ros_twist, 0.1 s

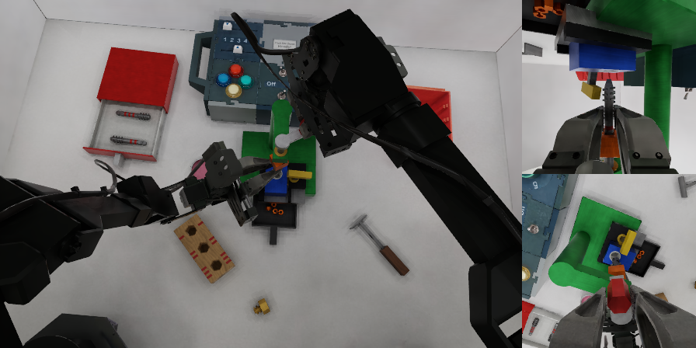R 396 -40 256, 1 -1 -100, -91 -42 0, 20. L 371 0 108, 48 -83 -29, 86 50 -1, 10. Camera 154 16 774, 29 1 -96, 9 -100 1

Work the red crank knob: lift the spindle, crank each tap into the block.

right_twist: {linear: {x: 0.003, y: 0.002, z: -0.010}, angular: {x: 0.00, y: 0.00, z: 0.00}}
right_gripper: {position: 0.000}
left_twist: {linear: {x: 0.006, y: -0.001, z: -0.009}, angular: {x: -0.03, y: 0.00, z: 0.00}}
left_gripper: {position: 0.027}
